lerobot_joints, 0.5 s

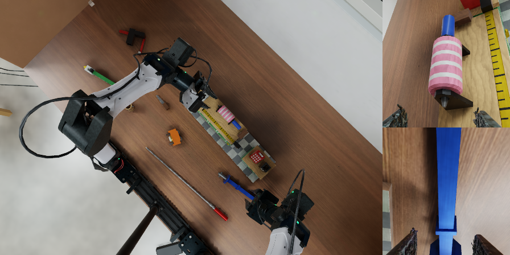R joints -2 98 60 -55 -18 78, 277 -204 66, -4 32 -95, -99 -17 -1, 37. L joints 5 105 72 -35 63 99, 393 137 170, 25 -87 -42, -87 -1 -49, 44. Camera 236 56 911, 7 8 -99, 72 -69 -1
{"right_j1.pos": -2.2, "right_j2.pos": 97.7, "right_j3.pos": 60.2, "right_j4.pos": -55.4, "right_j5.pos": -18.5, "right_j6.pos": 78.0, "right_grip.pos": 40, "left_j1.pos": 5.0, "left_j2.pos": 104.5, "left_j3.pos": 71.7, "left_j4.pos": -35.2, "left_j5.pos": 63.4, "left_j6.pos": 99.5, "left_grip.pos": 48}

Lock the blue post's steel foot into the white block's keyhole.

{"right_j1.pos": 1.4, "right_j2.pos": 101.2, "right_j3.pos": 55.4, "right_j4.pos": -46.5, "right_j5.pos": -19.6, "right_j6.pos": 81.1, "right_grip.pos": 40, "left_j1.pos": 5.0, "left_j2.pos": 104.5, "left_j3.pos": 71.7, "left_j4.pos": -35.2, "left_j5.pos": 63.4, "left_j6.pos": 99.5, "left_grip.pos": 49}
